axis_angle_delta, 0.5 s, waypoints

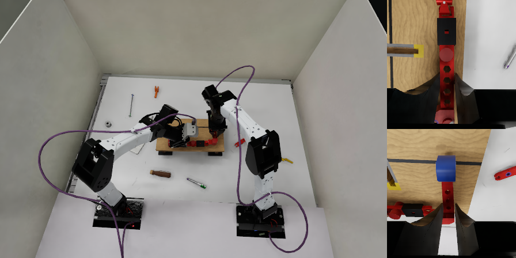R 336 -102 114, 11 2 -99, 7 -100 -1, 18. L 287 32 99, 5 -71 -70, -100 -7 -1, 22. Camera -108 -23 984, 47 2 -88, 5 -100 0

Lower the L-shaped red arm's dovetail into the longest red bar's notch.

right position: -0.2 -0.1 -0.8; rotation: -0.42 0.77 -0.49 1.0; gripper: 0.4
left position: -0.1 0.1 -0.2; rotation: 0.94 -0.33 0.04 0.6; gripper: 1.0
